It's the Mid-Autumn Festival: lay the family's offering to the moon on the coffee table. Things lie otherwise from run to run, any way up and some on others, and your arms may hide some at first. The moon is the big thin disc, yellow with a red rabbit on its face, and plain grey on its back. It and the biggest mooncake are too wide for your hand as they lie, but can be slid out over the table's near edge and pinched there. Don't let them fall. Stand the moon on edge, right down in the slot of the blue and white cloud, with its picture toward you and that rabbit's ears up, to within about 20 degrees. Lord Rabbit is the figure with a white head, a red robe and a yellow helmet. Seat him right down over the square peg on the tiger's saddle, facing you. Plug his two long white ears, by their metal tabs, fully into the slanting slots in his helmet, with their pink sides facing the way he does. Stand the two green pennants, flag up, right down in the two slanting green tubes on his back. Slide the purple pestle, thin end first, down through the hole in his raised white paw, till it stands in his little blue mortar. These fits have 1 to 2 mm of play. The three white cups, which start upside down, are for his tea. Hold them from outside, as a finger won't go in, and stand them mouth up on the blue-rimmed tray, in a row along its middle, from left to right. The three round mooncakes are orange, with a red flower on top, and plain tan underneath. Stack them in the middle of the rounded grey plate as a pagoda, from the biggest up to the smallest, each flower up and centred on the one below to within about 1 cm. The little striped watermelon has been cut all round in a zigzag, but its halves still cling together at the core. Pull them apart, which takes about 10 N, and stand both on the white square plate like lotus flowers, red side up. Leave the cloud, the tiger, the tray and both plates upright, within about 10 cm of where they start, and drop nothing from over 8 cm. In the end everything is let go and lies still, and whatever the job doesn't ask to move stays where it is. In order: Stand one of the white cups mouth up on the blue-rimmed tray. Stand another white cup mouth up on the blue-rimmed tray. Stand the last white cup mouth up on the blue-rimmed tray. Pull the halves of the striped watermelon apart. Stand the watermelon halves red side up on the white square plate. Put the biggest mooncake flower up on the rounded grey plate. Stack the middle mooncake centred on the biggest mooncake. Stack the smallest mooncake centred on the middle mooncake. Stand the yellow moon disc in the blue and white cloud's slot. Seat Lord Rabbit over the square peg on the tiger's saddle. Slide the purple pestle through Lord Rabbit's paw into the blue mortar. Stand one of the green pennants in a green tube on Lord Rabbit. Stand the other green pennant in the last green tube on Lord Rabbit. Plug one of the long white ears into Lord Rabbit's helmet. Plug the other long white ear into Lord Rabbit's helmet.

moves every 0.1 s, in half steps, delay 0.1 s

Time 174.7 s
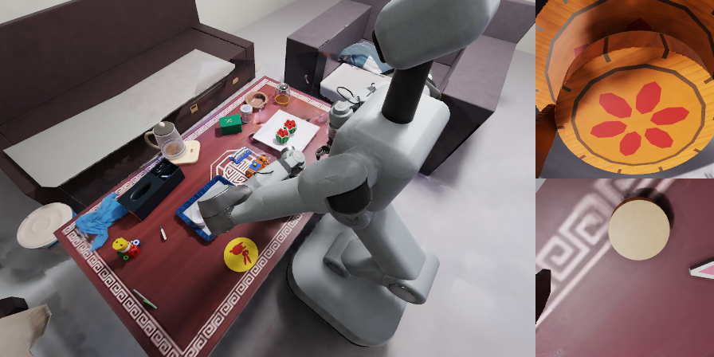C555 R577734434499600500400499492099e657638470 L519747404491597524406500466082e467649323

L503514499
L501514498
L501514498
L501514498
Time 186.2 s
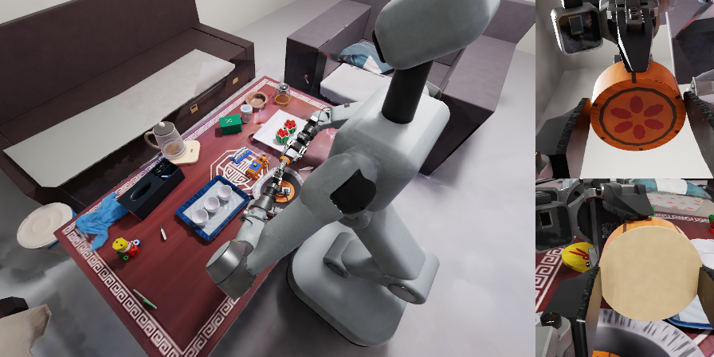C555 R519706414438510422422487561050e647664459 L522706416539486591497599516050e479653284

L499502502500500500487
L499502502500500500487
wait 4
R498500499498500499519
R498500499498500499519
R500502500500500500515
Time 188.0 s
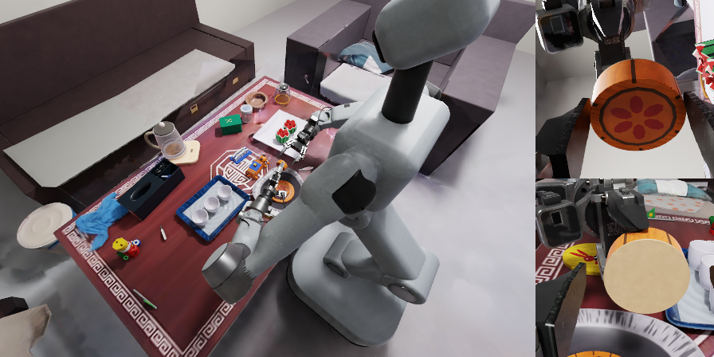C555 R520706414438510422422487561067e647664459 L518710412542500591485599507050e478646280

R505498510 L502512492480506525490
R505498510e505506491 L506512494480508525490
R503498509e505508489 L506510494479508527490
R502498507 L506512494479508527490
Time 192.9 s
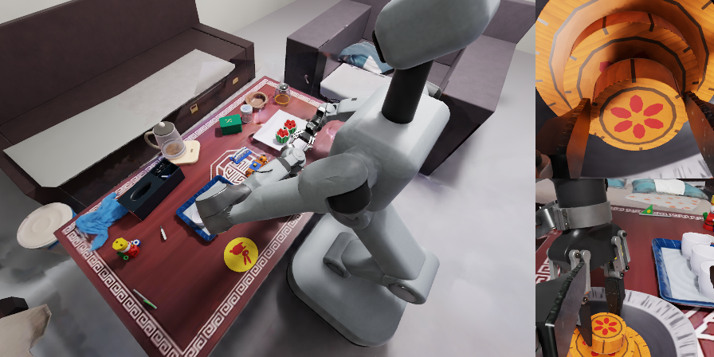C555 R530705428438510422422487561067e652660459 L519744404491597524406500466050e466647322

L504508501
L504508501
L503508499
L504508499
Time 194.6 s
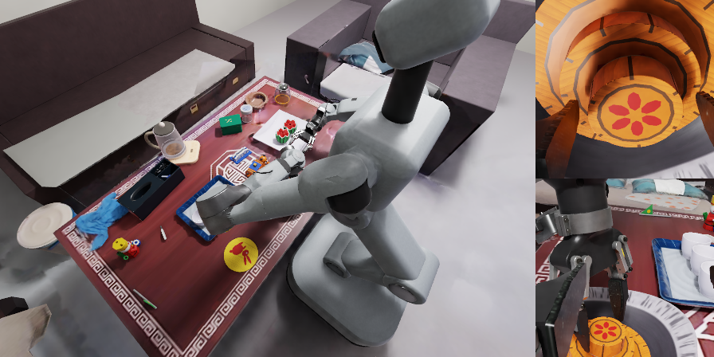C555 R530705428438510422422487561067e652660459 L518745404491596525406500466062e466647322

L504468493
L502444492
L500430492
L503416490
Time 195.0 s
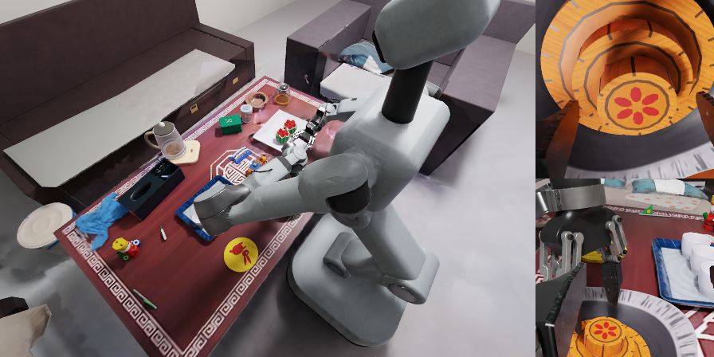C555 R530705428438510422422487561067e652660459 L520736401491597524406500466062e464643321

L503408490
L500440500e485462508
L498476508e491476510
L497498501
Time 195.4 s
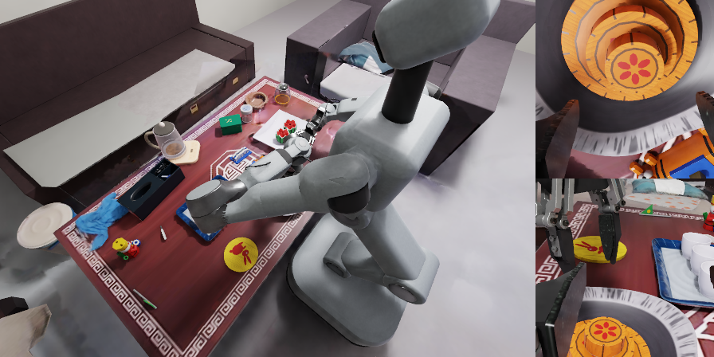C555 R530705428438510422422487561067e652660459 L520724399491596525406500466062e462638320

hold
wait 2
L487490496501490498500
L476484489502480494500
L466476487502472492505
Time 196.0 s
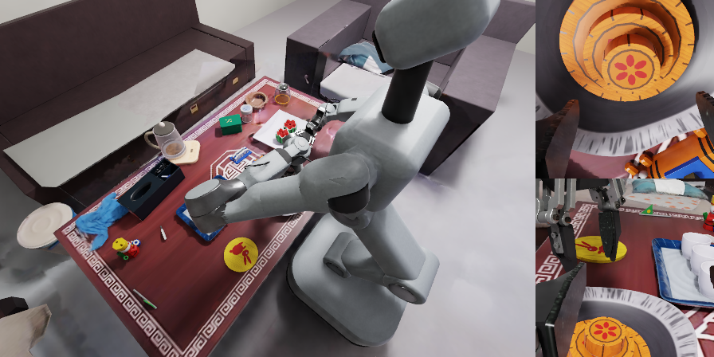C555 R530705428438510422422487561067e652660459 L518723398491597525408502460062e462635317

L465474485503470490505e492460458
L462472486505468491506e493456454
L458472481502466492500
L460474479503466490505
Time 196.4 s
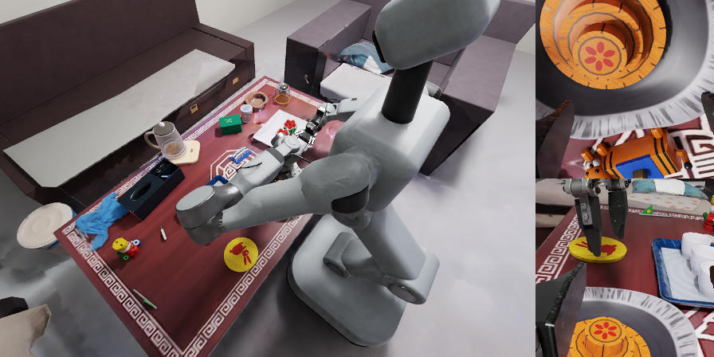C555 R530705428438510422422487561067e652660459 L512718394493597524421509439069e461629307

L459472483505466491500
L460472481503464490506
L462472482503464490500
L460472479505464491505
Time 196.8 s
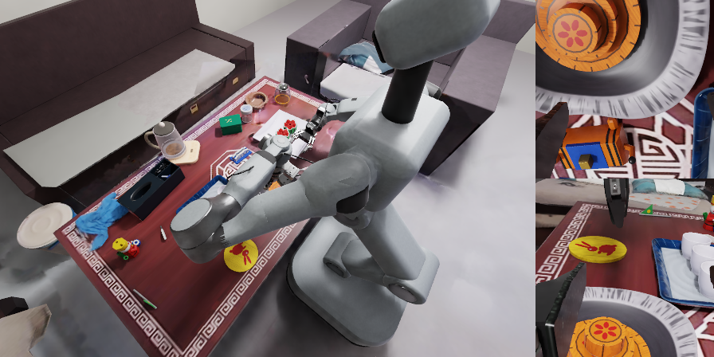C555 R530705428438510422422487561067e652660459 L504713390494597524440516422075e463625295

L461474477505464489500e517470438
L463476476504464489505e520470441
L462478474503464490500
L466478473503466490506
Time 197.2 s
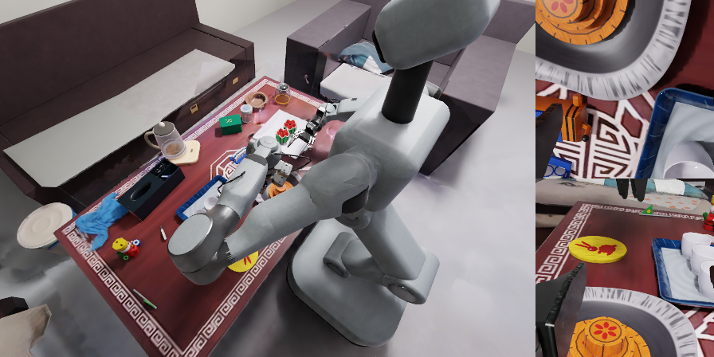C555 R530705428438510422422487561067e652660459 L497709385496597525464522409080e467620283

L469478472503466490500
L469480472505464491505
L470482470503464490500
L473486466503464490505
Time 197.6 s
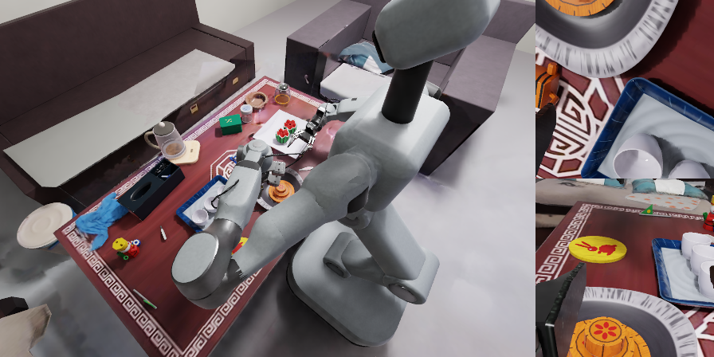C555 R530705428438510422422487561067e652660459 L492705378497596526491526404086e473616272

L475486467503464490500
L478490462503464490506
L478490462503464490500
L481492459502464488505
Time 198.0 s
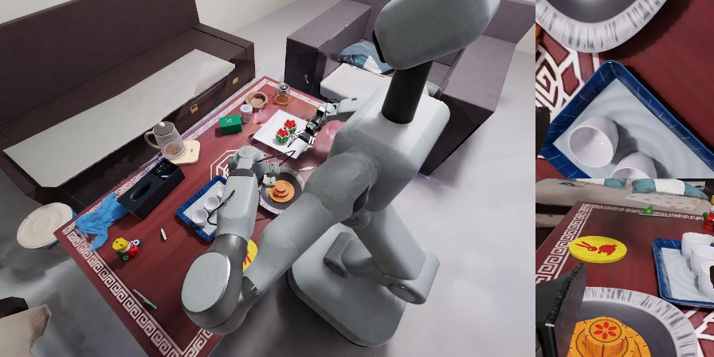C555 R530705428438510422422487561067e652660459 L487702371497596528518528406092e481612262

L483494459503464490500
L484496455503464490505
L489498453502466488500
L490500451501464490505
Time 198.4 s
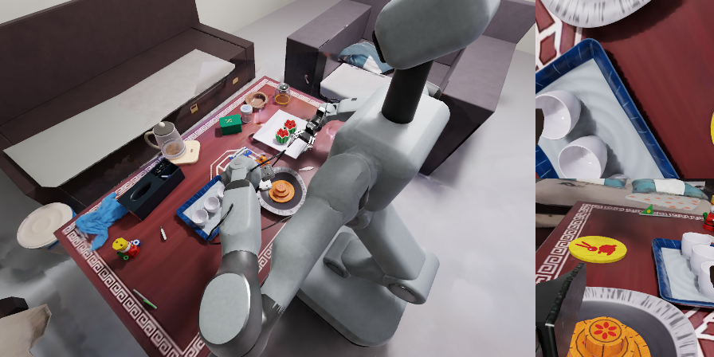C555 R530705428438510422422487561067e652660459 L484701363498596529544527414097e491607252

L490502451501464490500
L495504448502466488500
L494504446504464489500
L496506444502462488500e561454473
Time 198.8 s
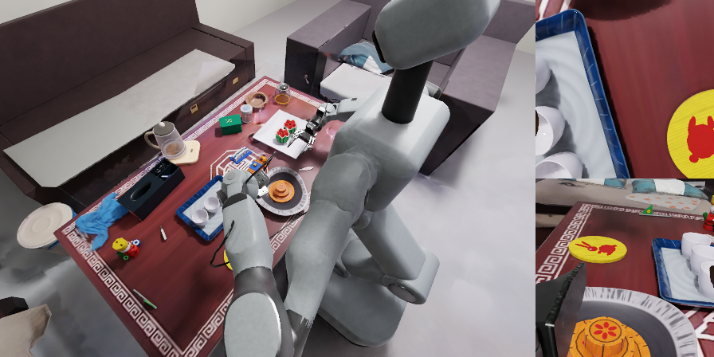C555 R530705428438510422422487561067e652660459 L482701353497595531567525430100e503601245

L501508444502464488500e557452478
L499510441501466490500
L502510440501464490500
L504512439502464488500
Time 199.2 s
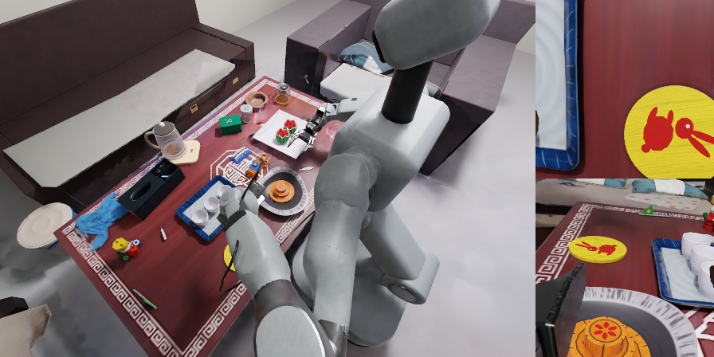C555 R530705428438510422422487561067e652660459 L482702342497595532585520450100e516594241

L506512439502464488500
L505514437502464488500
L505514437502464488500e553460498
L505514437501464490500e550460501
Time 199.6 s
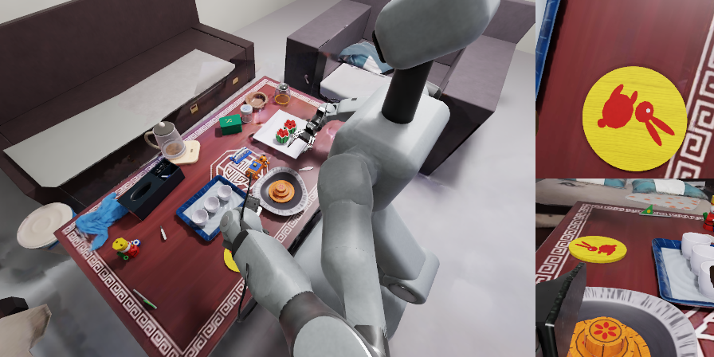C555 R530705428438510422422487561067e652660459 L483705331496594534596513475100e528588238

L508516433499464489500
L510516440502466488500
L506514447503472490500
L503510457502478494500
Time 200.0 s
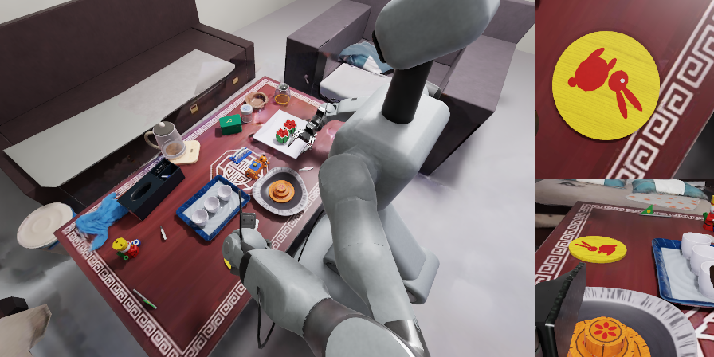C555 R530705428438510422422487561067e652660459 L485707319496594534600505498100e537583238

L501506475501488496500
L501504482501490496500
L502504480501488496500
L500504479499488497500
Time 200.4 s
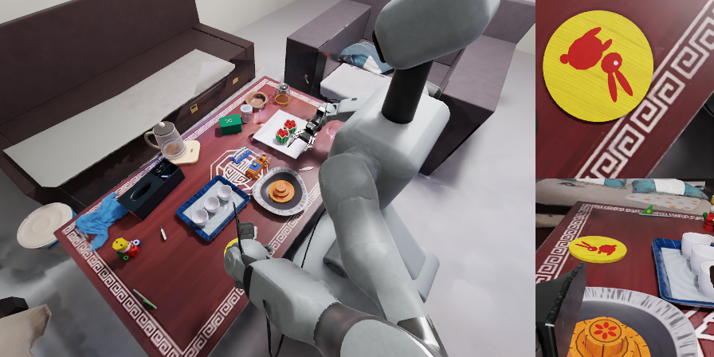C555 R530705428438510422422487561067e652660459 L485709315495594534600502507100e540581239

L501504484501490498500e505488504
L500502485501492498500e503488503
L503504482499492497500
L501504484501492498500
